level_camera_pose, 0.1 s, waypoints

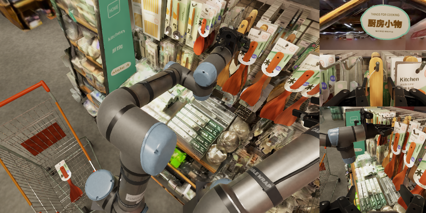R 445 468 315, -44 53 72, 86 1 51, 88. L 346 470 684, 61 -2 79, 79 -1 -61, 43. Camera 1884, 1 84 55, 100 -1 0
R611617329456553572586501551088 L586617421561498579579499439043

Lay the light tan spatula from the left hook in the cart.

R611617329457553573586500550088 L587618422561499579579499439044
